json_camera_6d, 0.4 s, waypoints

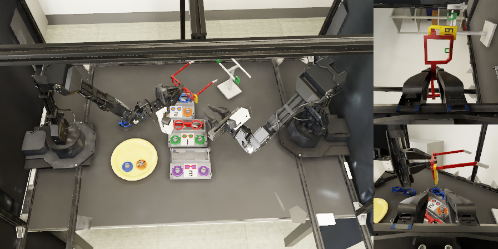R 78 -52 1193, -69 -62 39, 73 -58 36, 27. L -18 -133 1217, 80 -53 27, 3 50 87, 7. Camera 1175, 0 -52 -86
{"right": {"position": [0.078, -0.052, 1.193], "rotation": [-0.002, -0.530, -0.848, 0.728, -0.582, 0.362], "gripper": 0.027}, "left": {"position": [-0.018, -0.133, 1.217], "rotation": [0.593, 0.688, -0.419, 0.035, 0.498, 0.866], "gripper": 0.007}}

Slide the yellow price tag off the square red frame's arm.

{"right": {"position": [0.069, -0.068, 1.198], "rotation": [0.009, -0.528, -0.849, 0.744, -0.564, 0.358], "gripper": 0.027}, "left": {"position": [-0.018, -0.133, 1.217], "rotation": [0.593, 0.687, -0.420, 0.036, 0.498, 0.866], "gripper": 0.000}}
